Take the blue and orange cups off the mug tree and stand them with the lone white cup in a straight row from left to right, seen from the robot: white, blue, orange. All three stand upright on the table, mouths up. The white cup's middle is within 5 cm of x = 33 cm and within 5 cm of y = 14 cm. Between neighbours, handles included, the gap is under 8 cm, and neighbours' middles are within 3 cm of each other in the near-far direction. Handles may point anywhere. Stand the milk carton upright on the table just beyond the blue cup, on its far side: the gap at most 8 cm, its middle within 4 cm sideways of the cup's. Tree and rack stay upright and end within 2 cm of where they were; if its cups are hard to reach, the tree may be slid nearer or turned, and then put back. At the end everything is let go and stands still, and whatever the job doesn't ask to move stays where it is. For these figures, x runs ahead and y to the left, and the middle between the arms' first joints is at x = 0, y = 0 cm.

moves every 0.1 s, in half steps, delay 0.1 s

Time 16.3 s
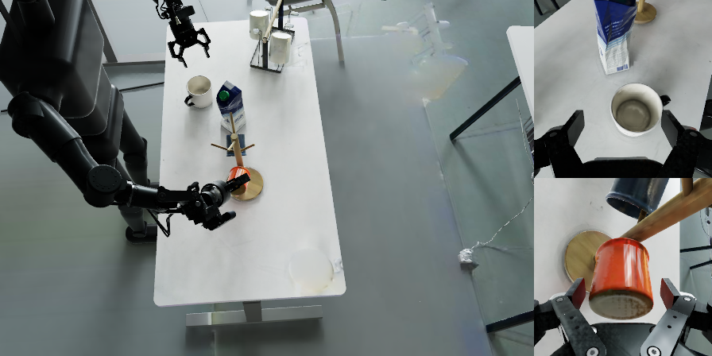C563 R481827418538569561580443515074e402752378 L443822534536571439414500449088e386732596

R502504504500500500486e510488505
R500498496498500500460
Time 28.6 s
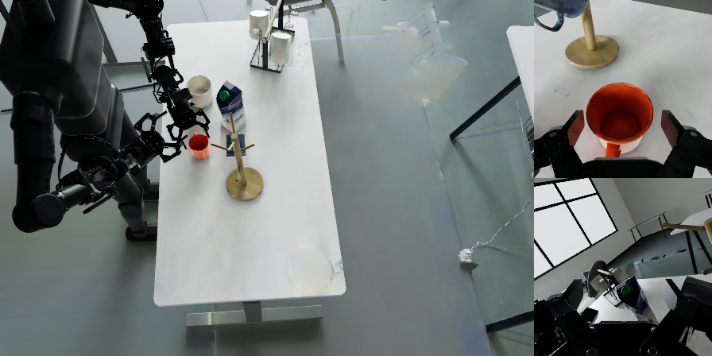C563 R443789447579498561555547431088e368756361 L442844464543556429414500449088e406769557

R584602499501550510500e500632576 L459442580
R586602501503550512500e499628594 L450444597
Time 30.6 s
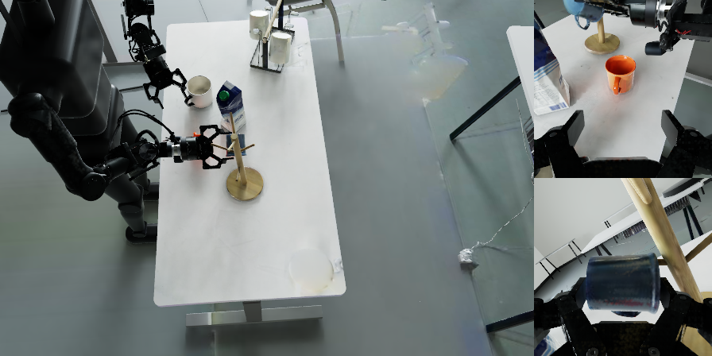C563 R479821449599509512506551414074e374791399 L424829494543556429414500448088e395754587

R502498502500500500460
R500494502500500500460
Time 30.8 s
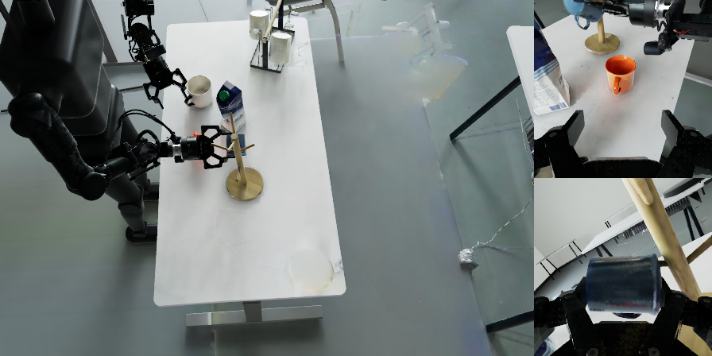C563 R479821449599509512506551414073e374791399 L424829494543556429414500448088e395754587

R497482514500494498460
R495472526500490496460
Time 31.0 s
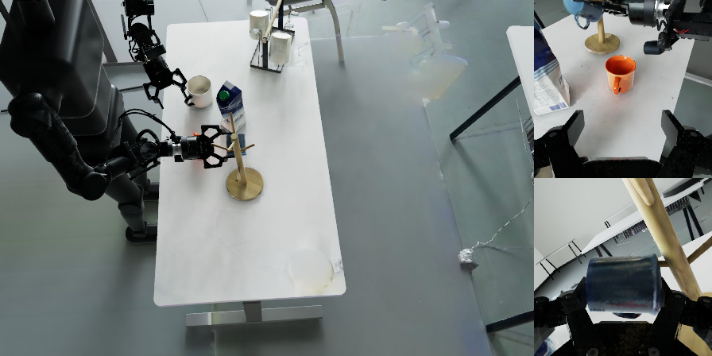C563 R479820449599509513507551414073e374791399 L424829494543556429414500448088e395754587

R490460541500484494490
R487454551500480492490
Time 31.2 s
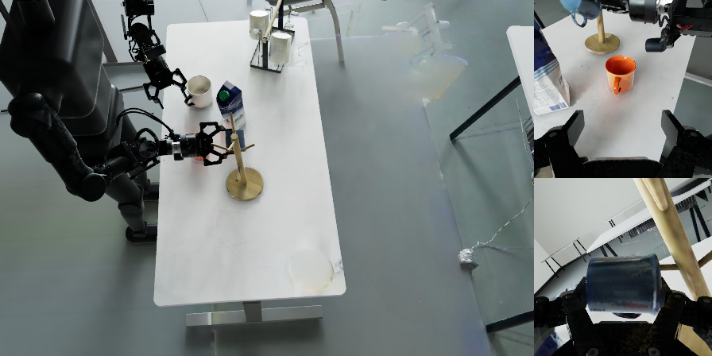C563 R478817453598507518512551415073e374790398 L424829494543556429414500448088e395754587

R487452553500478492490
R489454551502480492490
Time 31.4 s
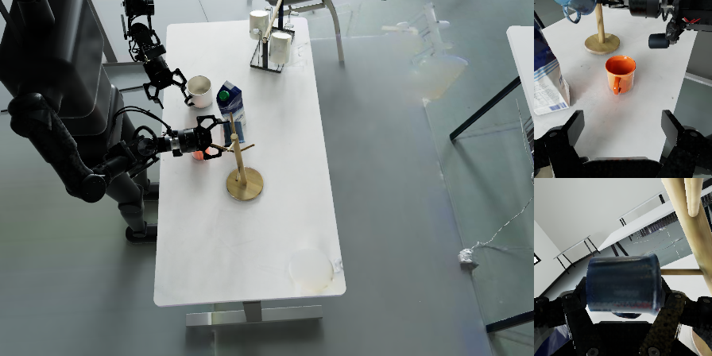C563 R476812459597505525519551416073e375790396 L424829494543556429414500448088e395754587

R492464538502486494490
R495478524500490496490
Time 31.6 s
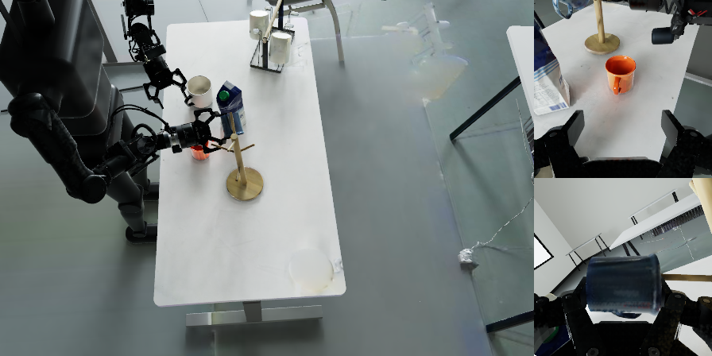C563 R476808463595502530525551418073e375789395 L424829494543556429414500448088e395754587

R497490512500494498490
R498496506
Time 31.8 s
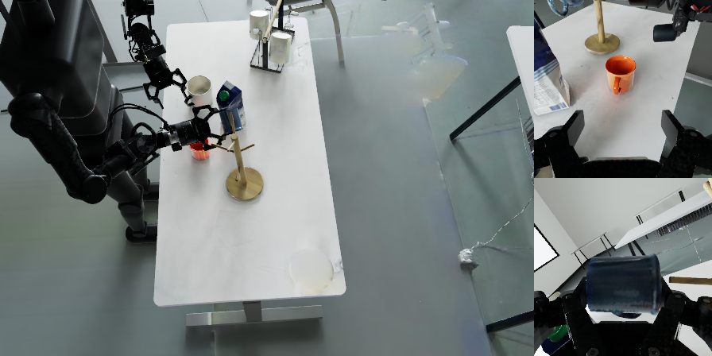C563 R475807464595502532527551418073e376789395 L424829494543556429414500448088e395754587

R498498504
hold
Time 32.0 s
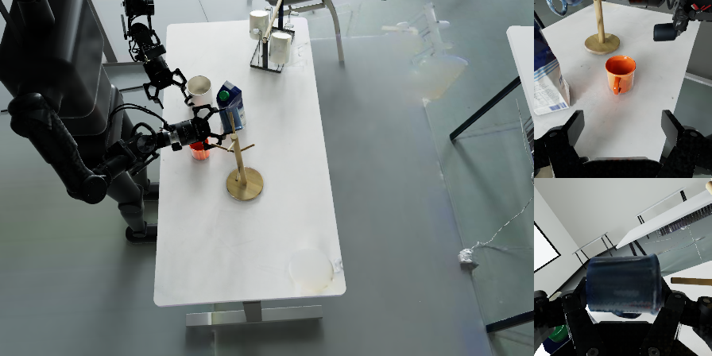C563 R475807464595502533527551419073e376789395 L424829494543556429414500448088e395753587

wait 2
R490500499490496497490 L500492496502504506500
R480502499482492495490 L500482494503508512500
R462508494465484488490 L509456486505518522500
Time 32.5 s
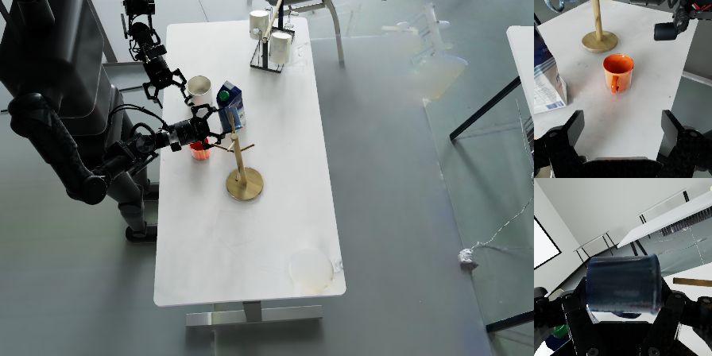C563 R473807464594502535531546416073e375788392 L423828494538559429413496451088e396750587

R446512491451476483490 L511440483508524533500
R439520488443474481490 L521424475514524533500
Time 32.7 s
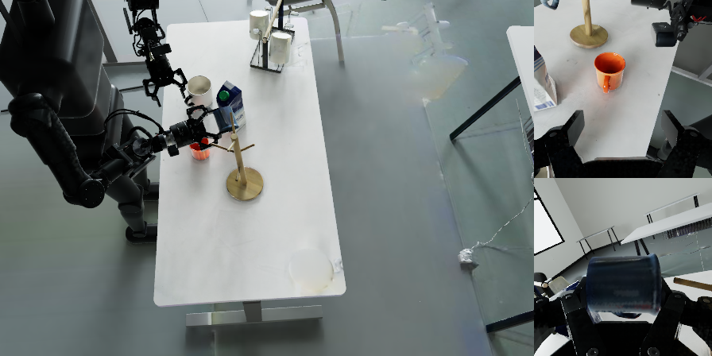C563 R468808464590503543540528413073e375785387 L423823492523565427410485458088e399744586

R436522490441474477490e473472450 L524422471518522535500
R436528494439474475490e468478460 L527426455518522533500
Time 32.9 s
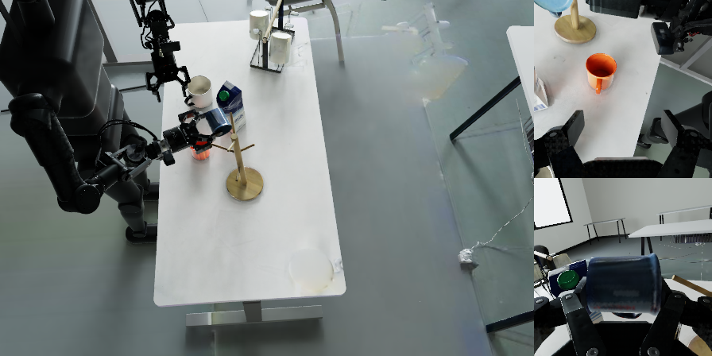C563 R461810464586505551551505414073e373782382 L424816490507572431411474463088e403737582

R438530492441476473490 L531436448518522531500
R440528499442474471490 L525458451513518521500
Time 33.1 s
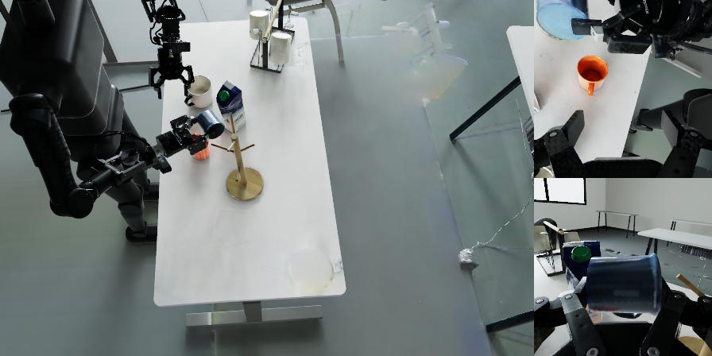C563 R455812463582508557558481421073e370780378 L426810486492577436412465468088e408732575

R440530503442474469490 L522474461507514510500
R441524511444474465490e479488483 L507492480506508506500
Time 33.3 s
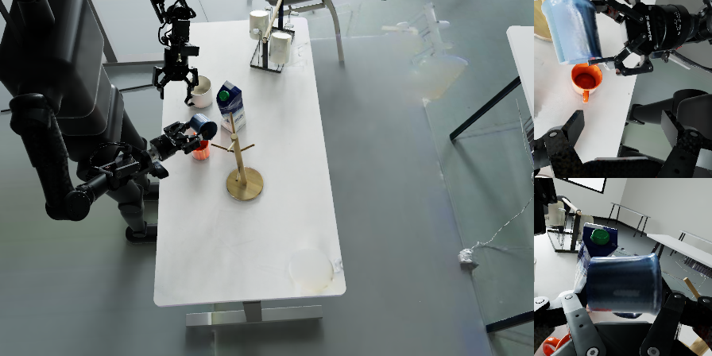C563 R448816464577512563561458433073e369777375 L428807482486578439412462471088e412730569

R443522517444474465490e477492487 L504498492
R443516521448474465490
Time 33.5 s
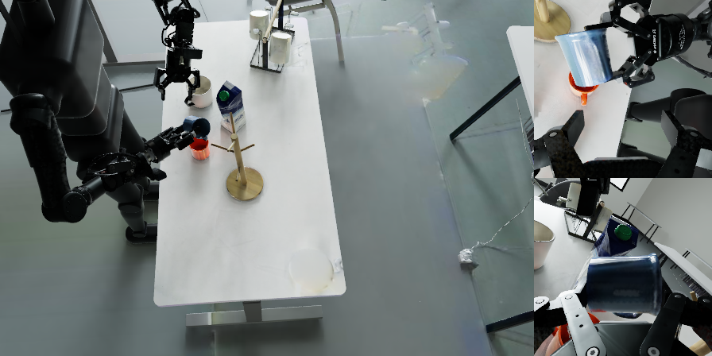C563 R442818466572516568560437451073e368776374 L429807481485578440412462472088e413729567

R440508527448470465490
R442498535452470465490
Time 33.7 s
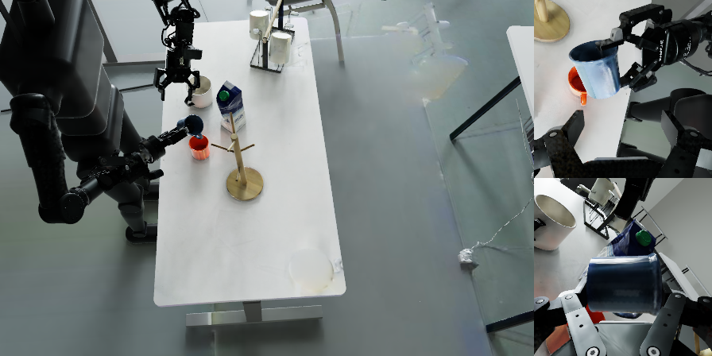C563 R436820468567520572555422471073e368774372 L429807481485578440412462472088e413729567

R446490539456470463490e506488492
R460488532469478474490e504494496
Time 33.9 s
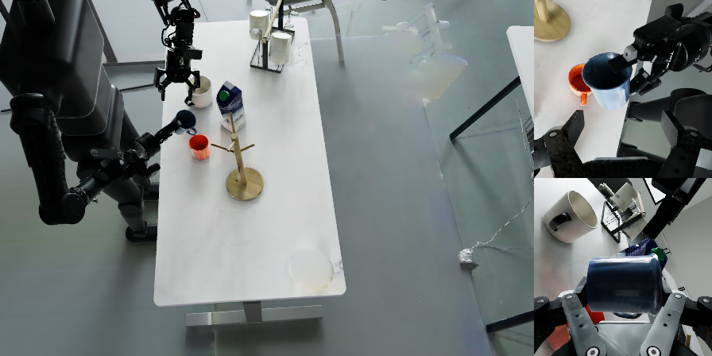C563 R430819473561524575546412491073e369773371 L429807481485579440412462472088e413729567

R475490521481486485490
R487494509490492491490
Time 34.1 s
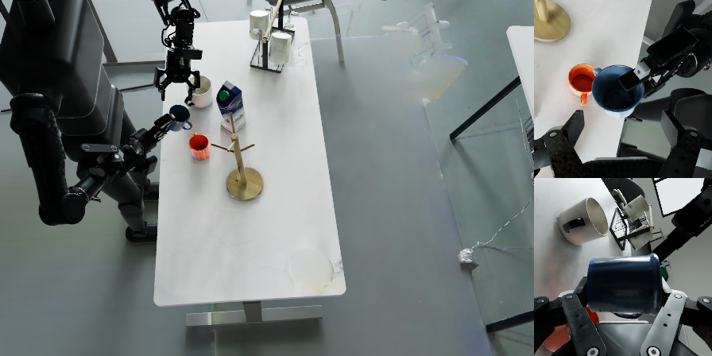C563 R427818475559527577541409500073e370772371 L429807481485579440412462472088e413729567

R498496502
hold
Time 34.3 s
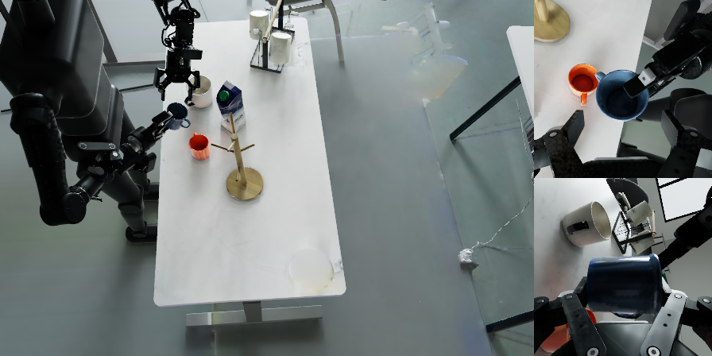C563 R427818475558527577540409501073e370772371 L429807481485579440412462472088e413729567

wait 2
L498508494
L499516486
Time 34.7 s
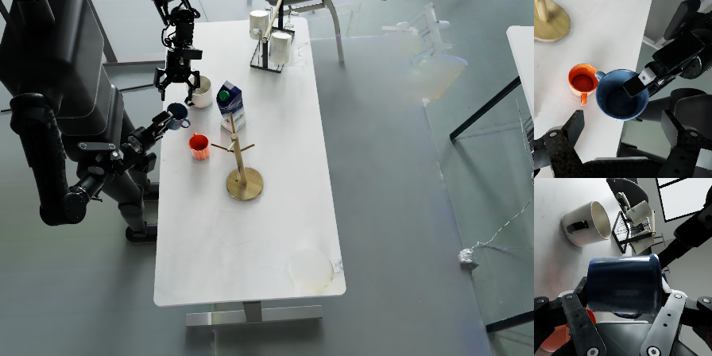C563 R427818475558526577540408501073e370772371 L429807480485579440412462472088e413730566

L493532474
L492544465
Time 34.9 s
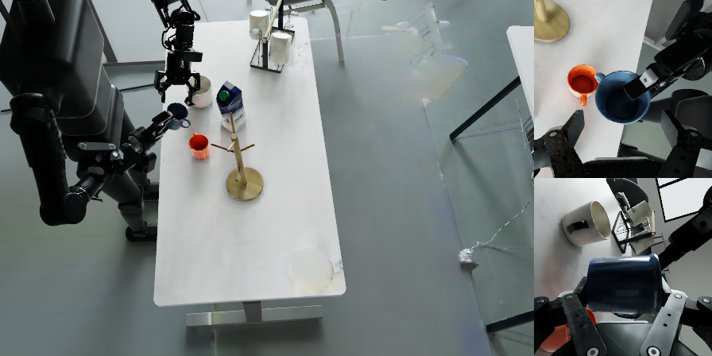C563 R427818475558526577540408501073e370772371 L429810478486579440412462472088e414732564

L488542467
L489536473
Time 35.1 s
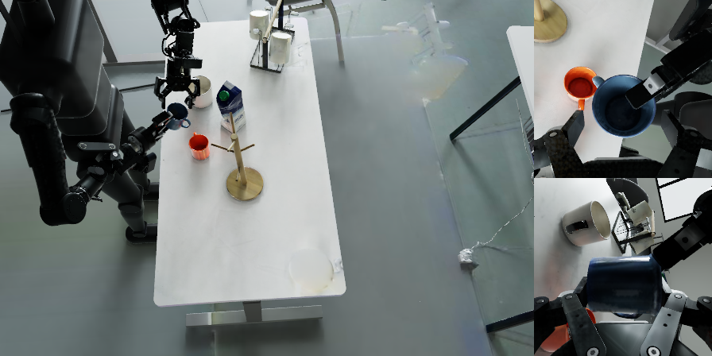C563 R427818475558526577540408501073e370772371 L428814475485579440412462472088e415734562

L493522482498500502460
L497514490498500500460
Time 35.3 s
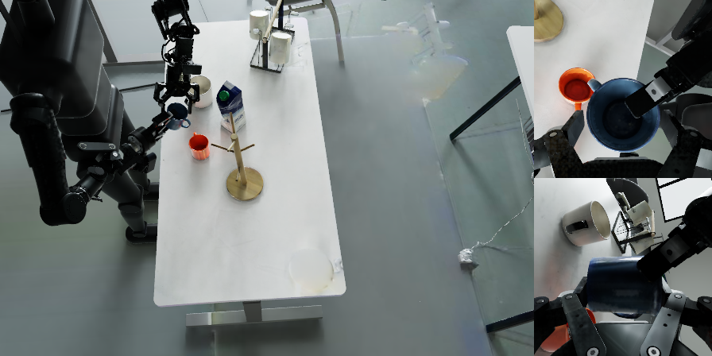C563 R427818475558526577540408501073e370772371 L427817473485578440412461472077e416736560

L498508496500500500460
L498504498500500500460
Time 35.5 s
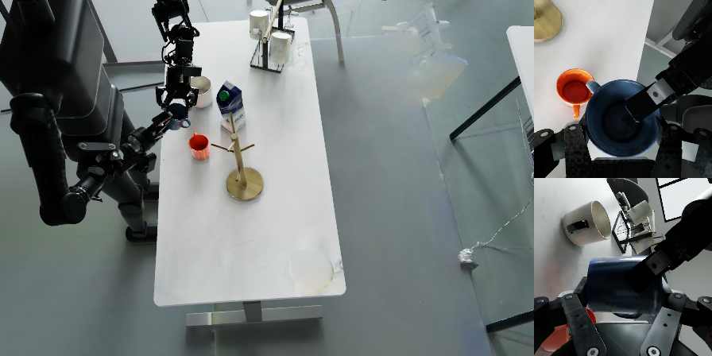C563 R427818475558527577540408502073e370772371 L428817472485578439412461472066e416737560

L498502500500500500460
L498502500500500500460
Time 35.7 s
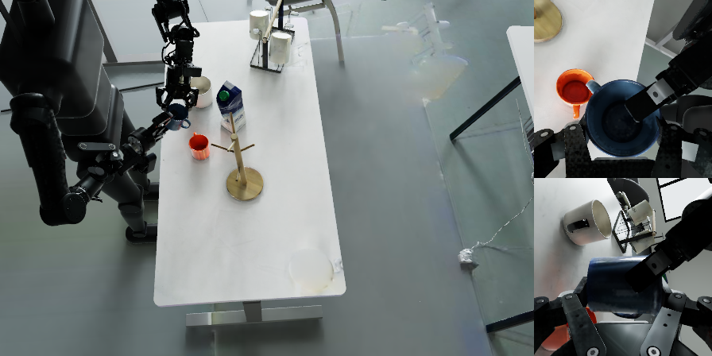C563 R427818475558527577540408502073e370772371 L428817472485578440412461472066e416737560

hold
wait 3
R500498502500500500517
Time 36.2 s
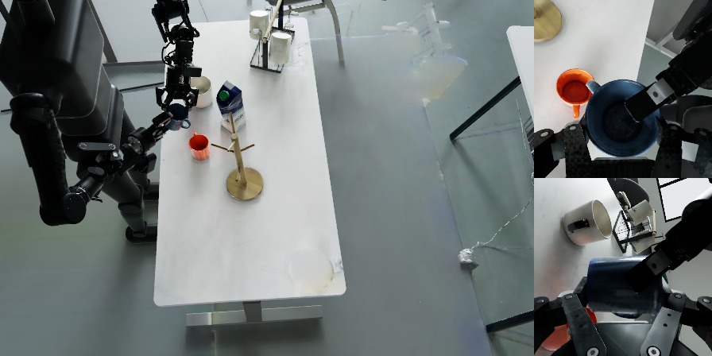C563 R427818475558527577540408502073e370772371 L428817472485578439412461472066e416737560

R500498502500500500517
R494496496500500500515
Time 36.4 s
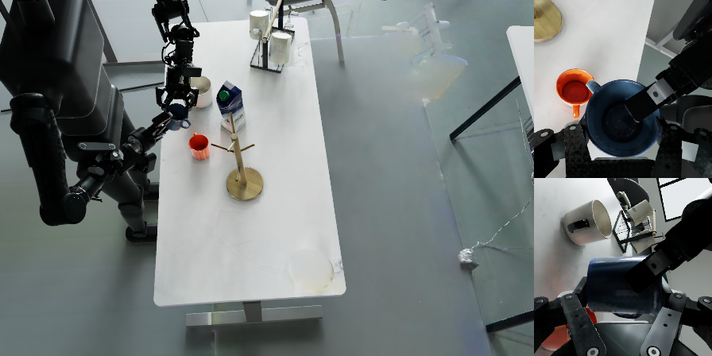C563 R427817475558526577540408501085e370772371 L428818472485578440412461472066e416737560

R489502481
R478500459 L505512510500498496490
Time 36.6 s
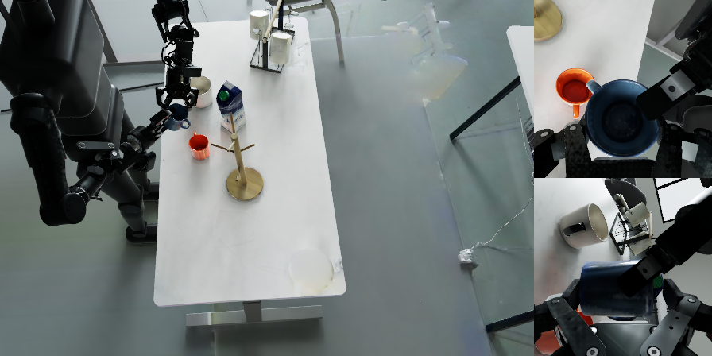C563 R426816474558525577540408500088e370771370 L427818472485578440412461472066e416737560

R469496442 L511524523499494490490
R482496425 L523550557501490478490
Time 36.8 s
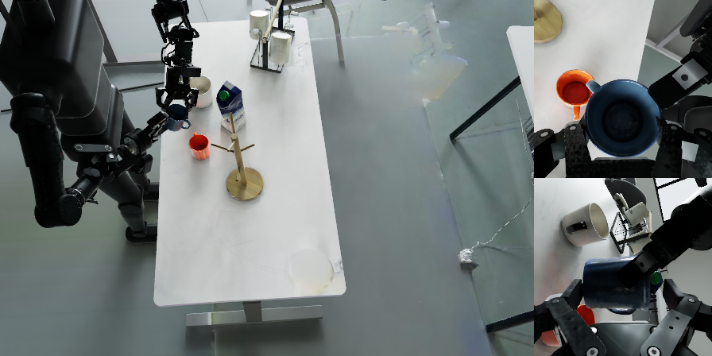C563 R423814470558525577539408500088e368767367 L429820474489578439411465471066e415738562

R499502412 L530562578500490468490
R516508423 L540580578502492464490
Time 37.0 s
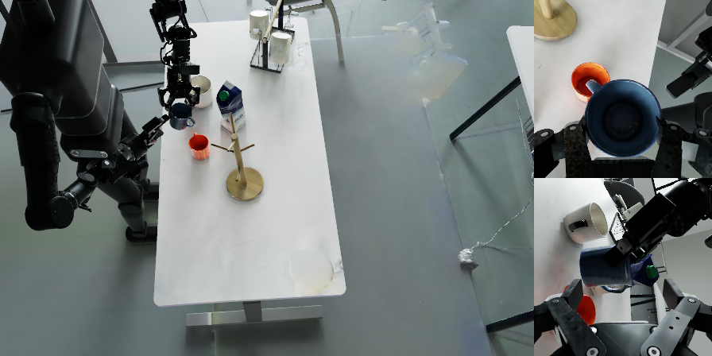C563 R423813462558524578539408500088e366761363 L432826481501579439408476468066e413741566

R521514441 L544590567506496462490
R514512469e484494495 L540592542506500470490
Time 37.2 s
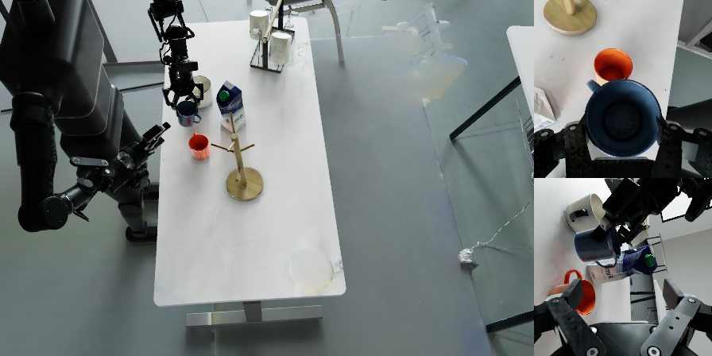C563 R425813457558525578540408500088e365758361 L437835488513579440406491467066e411745569

R507510482e480504499 L531588522505500480490
R498512492 L516566505503500490490
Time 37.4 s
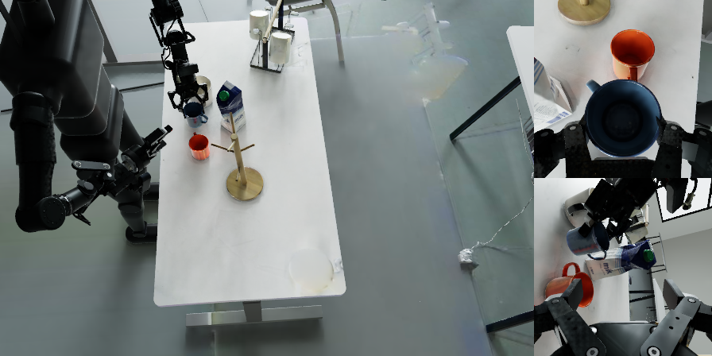C563 R426813456558525577539408500088e364757361 L441844491520579442406499467066e411749568

R498510494 L502548500
R498510494 L500526498
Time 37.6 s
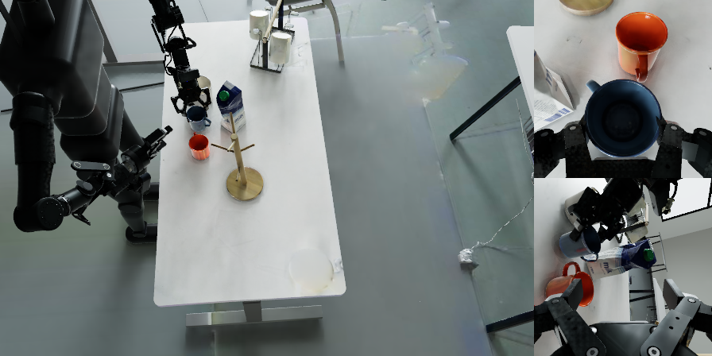C563 R426813456558525577539408500088e363758361 L441848491520579442406500467066e410753566

R498510494 L500514500
R498510494 L500504498
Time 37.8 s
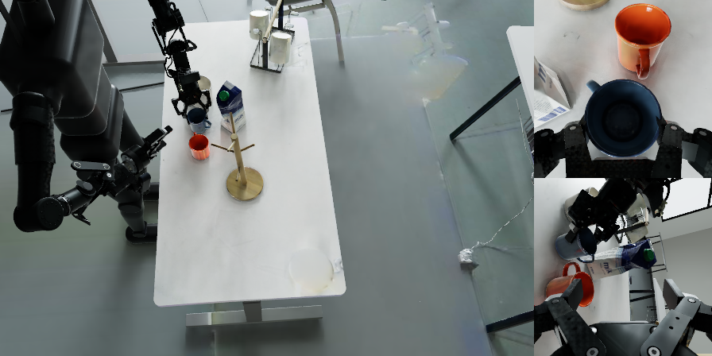C563 R426813456558525577539408500088e363758361 L441850490520579442406500467066e410754566

R498510494 L500504502
R498510494 L500504502
